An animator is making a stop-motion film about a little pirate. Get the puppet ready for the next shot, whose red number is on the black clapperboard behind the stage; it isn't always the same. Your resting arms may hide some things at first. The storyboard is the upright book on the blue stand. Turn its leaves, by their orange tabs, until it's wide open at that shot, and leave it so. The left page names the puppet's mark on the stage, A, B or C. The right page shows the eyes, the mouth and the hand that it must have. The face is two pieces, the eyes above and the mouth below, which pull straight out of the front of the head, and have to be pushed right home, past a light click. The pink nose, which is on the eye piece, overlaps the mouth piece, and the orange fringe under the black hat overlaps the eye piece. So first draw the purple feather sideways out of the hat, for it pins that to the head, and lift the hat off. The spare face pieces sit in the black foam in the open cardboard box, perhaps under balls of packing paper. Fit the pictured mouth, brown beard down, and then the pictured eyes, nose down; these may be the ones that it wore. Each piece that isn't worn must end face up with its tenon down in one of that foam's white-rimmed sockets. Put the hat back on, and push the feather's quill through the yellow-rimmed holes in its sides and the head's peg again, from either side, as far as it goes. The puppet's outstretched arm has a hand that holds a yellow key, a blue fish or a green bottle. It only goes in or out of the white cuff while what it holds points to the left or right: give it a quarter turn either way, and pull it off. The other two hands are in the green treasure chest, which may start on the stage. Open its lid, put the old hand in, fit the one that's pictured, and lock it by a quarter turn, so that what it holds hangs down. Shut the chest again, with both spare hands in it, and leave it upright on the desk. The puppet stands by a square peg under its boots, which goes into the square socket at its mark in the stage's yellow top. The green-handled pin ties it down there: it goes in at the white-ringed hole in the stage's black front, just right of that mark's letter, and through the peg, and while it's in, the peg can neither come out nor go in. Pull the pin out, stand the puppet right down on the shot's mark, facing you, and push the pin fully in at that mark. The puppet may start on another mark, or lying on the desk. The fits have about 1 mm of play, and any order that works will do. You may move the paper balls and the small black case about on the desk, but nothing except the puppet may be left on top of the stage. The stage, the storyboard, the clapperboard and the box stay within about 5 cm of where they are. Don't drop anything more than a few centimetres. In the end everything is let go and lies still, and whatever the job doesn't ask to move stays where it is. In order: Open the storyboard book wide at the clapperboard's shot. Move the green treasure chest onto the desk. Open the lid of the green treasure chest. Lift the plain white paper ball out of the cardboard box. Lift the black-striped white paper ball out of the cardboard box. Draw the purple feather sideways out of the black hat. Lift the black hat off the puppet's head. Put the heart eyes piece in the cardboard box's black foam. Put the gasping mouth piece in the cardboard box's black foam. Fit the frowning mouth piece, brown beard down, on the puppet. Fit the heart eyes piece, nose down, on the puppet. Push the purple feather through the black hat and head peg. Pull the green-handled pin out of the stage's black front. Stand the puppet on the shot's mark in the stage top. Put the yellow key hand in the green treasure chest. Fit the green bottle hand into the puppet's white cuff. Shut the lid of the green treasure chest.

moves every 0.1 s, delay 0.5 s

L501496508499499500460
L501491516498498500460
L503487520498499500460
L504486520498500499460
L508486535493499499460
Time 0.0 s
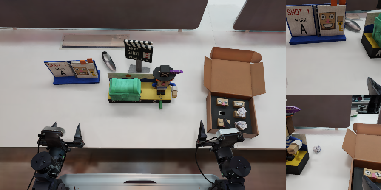C563 R567678314487504599599503513088 L426691314507521598600497494088

L511482551488498500472
L512476561488497500491
L511478561487497499500
L511485558484497500500
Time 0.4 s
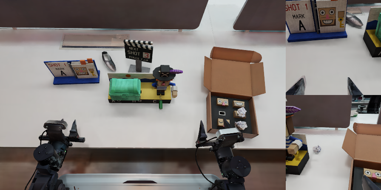C563 R567678314487504599599503513088 L427691319506529596600498495036

L511488556482497500500
L511489555482497500500
L510489554481497500500
L508494540483497500500
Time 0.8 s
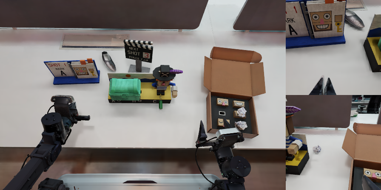C563 R567678314487504599599503513088 L431685338505545589600497496000

L505498526486498501500
L504499521487498501500
L504496523488498500500
L504497522490498500500
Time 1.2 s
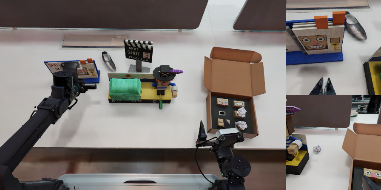C563 R567678314487504599599503513088 L436680362502563578600497499000

L503499519491499500500
L503499520492499500500
L503498521492499500500
L502503525495499500500
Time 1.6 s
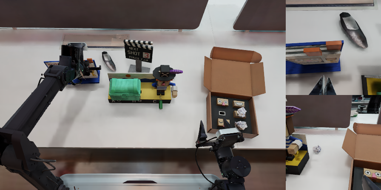C563 R567678314487504599599503513088 L439678376500575566600498502000

L500510528497499500500
L499509517
L498504503
L499497498
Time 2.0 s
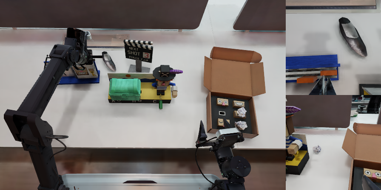C563 R567678314487504599599503513088 L440676386499581559600499503000

L499494499
L499495499
L499496499
L499496499
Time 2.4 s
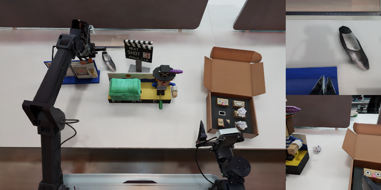C563 R567678314487504599599503513088 L441680395498583556600499504000

L499497499
L500497499
L500498499
L500499500
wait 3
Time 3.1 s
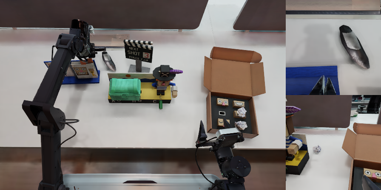C563 R567678314487504599599503513088 L440680395498583556600499504000

L499512502501499499500
L498523504503498498500
L499519486502498499500
L501508469
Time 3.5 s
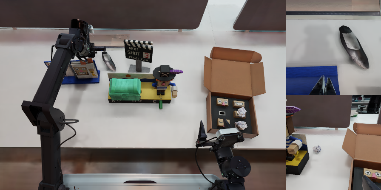C563 R567678314487504599599503513088 L440679395498583556600499504000

L497499457
L495502454
L486504458
L479503462
L469503468
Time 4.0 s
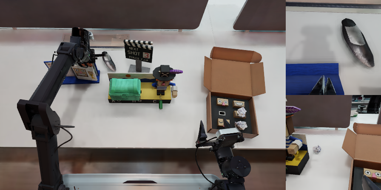C563 R567678314487504599599503513088 L439686391498582557600498506000

L464503472
L459503480
L457503486
L455502496
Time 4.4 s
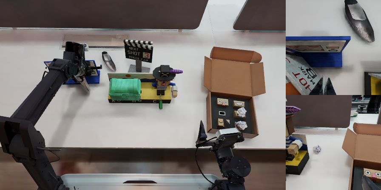C563 R567678314487504599599503513088 L437684373499582558600497507000

L455502503
L457502512
L458503519
L464504525
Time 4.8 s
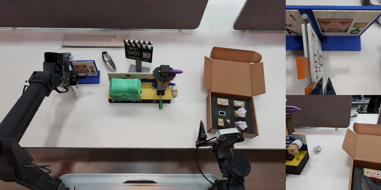C563 R567678314487504599599503513088 L423684363499582557600495508000

L468504529498502501500
L477505528
L484506526498501500500
L491504522
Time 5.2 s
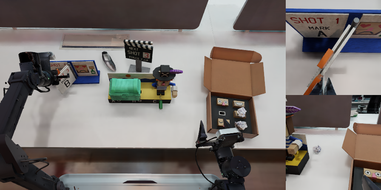C563 R567678314487504599599503513088 L405684365499581558600496508000

L494503520
L497503511
L499503505
L501495500
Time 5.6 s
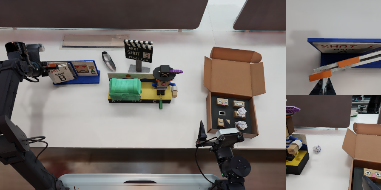C563 R567678314487504599599503513088 L394684374498582557600496508000

L501489496500502500500
L501482496
L500477497502501500500
L500485499
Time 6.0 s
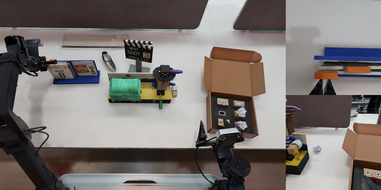C563 R567678314487504599599503513088 L391685380499583555600496508000

L501495499
hold
hold
hold
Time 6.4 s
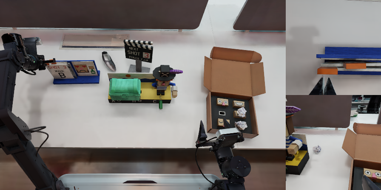C563 R567678314487504599599503513088 L391681380499583556600496507000

hold
L516503499496495491540
L531505498493489483540
L544507497489484476540
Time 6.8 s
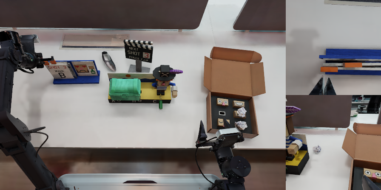C563 R567678314487504599599503513088 L390678379499582557600496507000

L549510495487482473540
L548510491485480473540
L546508490484478474530
L546507489482478476514
L545507487480478477500
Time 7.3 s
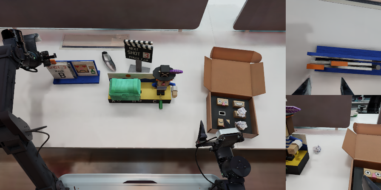C563 R567678314487504599599503513088 L398677379505584554598485516036

L544506484479477478500
L543505483478477480500
L543503482477477482500
L542504481475477483500
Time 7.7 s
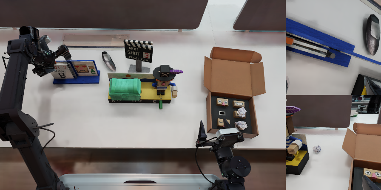C563 R567678314487504599599503513088 L416679377521588542581460542085

L540503478473477484500
L539502477473477486500
L538501476472477488500
L538501476471477489500
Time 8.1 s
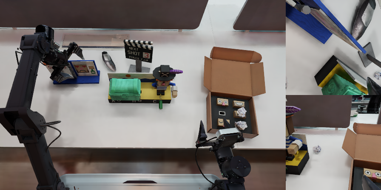C563 R567678314487504599599503513088 L433678372534589529555456571087

L539507478475481493500
L539512482480485498500
L537518490489491502500
L534522496495495505500
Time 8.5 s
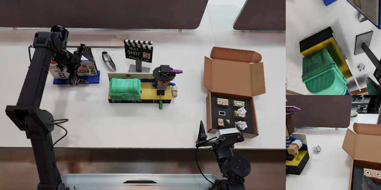C563 R567678314487504599599503513088 L448678366545588514525473593087

L518516500498497505500
L505506501500498503500
L496504501
L497503500
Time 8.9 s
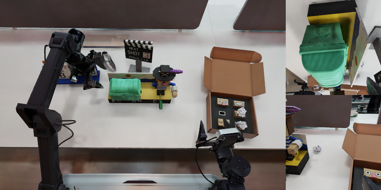C563 R567678314487504599599503513088 L461678360550587502504495600087

L499502499
L499502498
L499502498
hold
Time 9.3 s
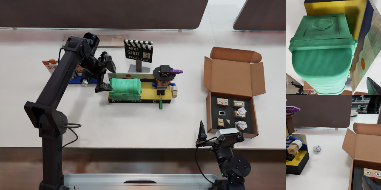C563 R567678314487504599599503513088 L470684359547588501501499600087

hold
hold
L503510501500498506500
L505520503501497513500
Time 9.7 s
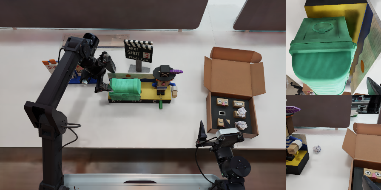C563 R567678314487504599599503513088 L470684359546589500500499600087

L508525502501497515500
L508528500500497514500
L505526500499497511500
L503522501499498509500
L503519501499499507500
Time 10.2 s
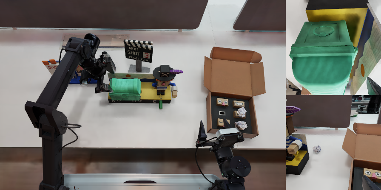C563 R567678314487504599599503513088 L470686359541591501499499600087

L504519499498499506500
L503513500498499504500
L501508500
L499504500499500501460
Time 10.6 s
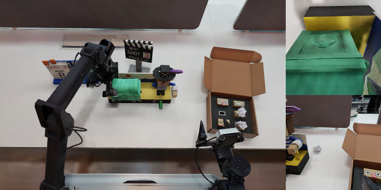C563 R567678314487504599599503513088 L473693358527596502498498600087

L498503500499500500460
L498503500499500500460
L498503500500500501460
L498503500500500501460
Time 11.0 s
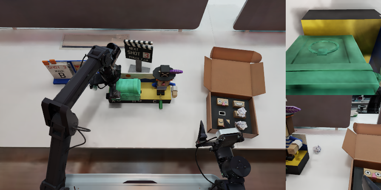C563 R567678314487504599599503513088 L475699358520598501497499600087

L499503500
L499502500
L499502500
L499502500
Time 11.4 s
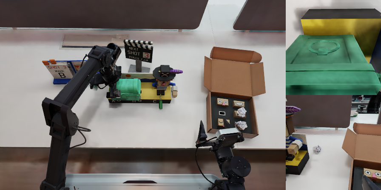C563 R567678314487504599599503513088 L475699358520598501497499600077

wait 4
L498493497499501500490
L497485493498502501490
L488481485499513501490
L480478479501523500490
L474479478502530500490
L474479480502533498490
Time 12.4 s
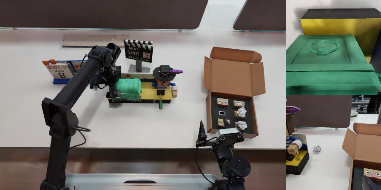C563 R567678314487504599599503513088 L475699358521598501497500600077

L478482484503535496490
L479485485502536496490
L479489488502536496490
L478491490502535497490
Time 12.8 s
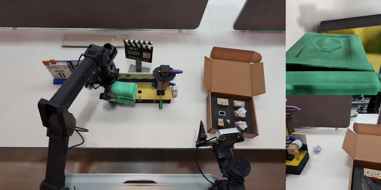C563 R567678314487504599599503513088 L468697352517598494514503599077

L477493493502535497490
L477495495502535497490
L477499497502536497490
L477502499502536497490
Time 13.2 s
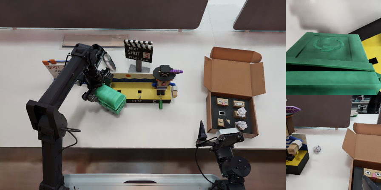C563 R567678314487504599599503513088 L457695347513598487553504585077

L477506504502536497490
L477511509502535498490
L482515511502529498490
L488516510502522498490
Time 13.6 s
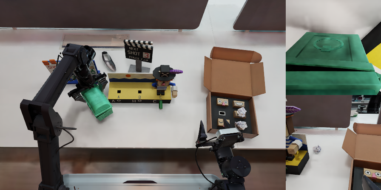C563 R567678314487504599599503513088 L446697345508598483583503556077

L497513504501513498490
L502512499500507498490
L504504497499503498490
L504497500
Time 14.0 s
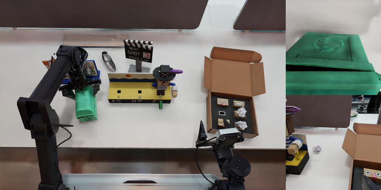C563 R567678314487504599599503513088 L437701346503598481598501522077

L504494500
L503494500
L503494500
L504494500
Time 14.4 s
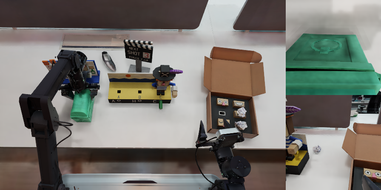C563 R567678314487504599599503513088 L432709347500598480600501503077

L504495500
L504496500
L503497500
L503498500
L502499500
L502499500
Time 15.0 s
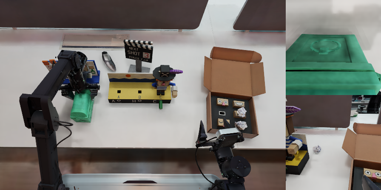C563 R567678314487504599599503513088 L432709347500598480600501502077

hold
hold
hold
hold
